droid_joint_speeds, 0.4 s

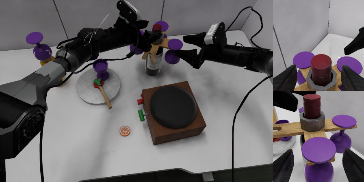R joints -10 115 -66 -86 -58 50, 469 -199 189, 55 79 -27, 82 -58 0, 62. L joints -31 128 -107 -84 28 96, 507 -97 233, 48 -81 -33, -86 -50 0, 56. Camera 17 1 694, 51 -5 -86, -10 -99 0

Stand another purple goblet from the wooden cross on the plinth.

[0.08, 0.07, -0.07, 0.06, 0.06, -0.01, 0.36, -0.04, 0.15, -0.21, 0.13, -0.03, -0.16, 0.43]
